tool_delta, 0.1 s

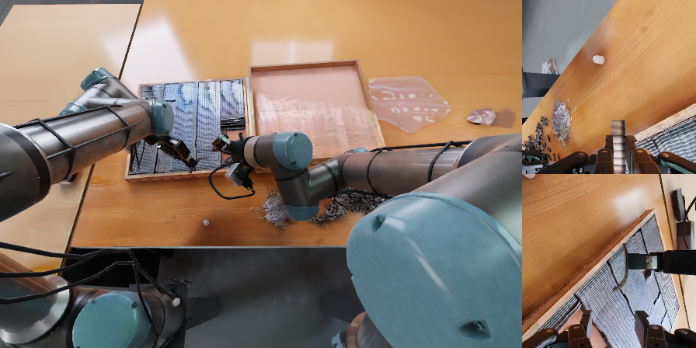R -123 674 372, -60 71 37, -61 -71 37, 48. L -219 702 358, 60 72 -36, -62 70 36, 16. Camera 787, -1 91 42, 100 2 0

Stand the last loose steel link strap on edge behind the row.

R500500500500500500499 L465473522502500501484
